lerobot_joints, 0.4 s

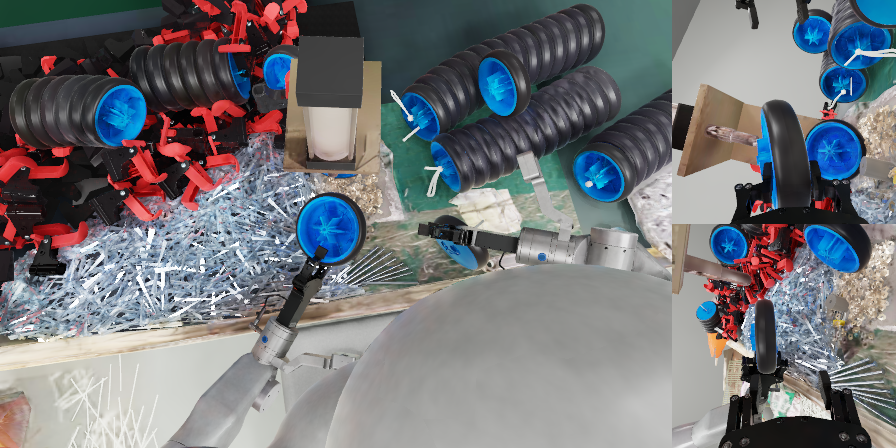R joints -38 43 4 -121 85 42 16, 281 -118 205, 42 83 -36, 20 -48 -86, 55. L joints 19 36 45 -86 67 -5 55, 277 70 146, 76 -62 21, 4 -28 -96, 35. Camera 115 74 944, 26 -4 -96, -17 -99 0
{"right_j1.pos": -37.6, "right_j2.pos": 43.3, "right_j3.pos": 4.1, "right_j4.pos": -121.0, "right_j5.pos": 84.5, "right_j6.pos": 41.6, "right_j7.pos": 16.1, "right_grip.pos": 78, "left_j1.pos": 18.7, "left_j2.pos": 35.6, "left_j3.pos": 45.5, "left_j4.pos": -85.5, "left_j5.pos": 67.3, "left_j6.pos": -4.7, "left_j7.pos": 55.1, "left_grip.pos": 49}

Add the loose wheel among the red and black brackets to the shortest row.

{"right_j1.pos": -36.7, "right_j2.pos": 41.5, "right_j3.pos": 1.2, "right_j4.pos": -119.9, "right_j5.pos": 83.4, "right_j6.pos": 40.2, "right_j7.pos": 17.2, "right_grip.pos": 79, "left_j1.pos": 14.6, "left_j2.pos": 34.2, "left_j3.pos": 47.7, "left_j4.pos": -83.1, "left_j5.pos": 70.4, "left_j6.pos": -7.3, "left_j7.pos": 54.7, "left_grip.pos": 24}
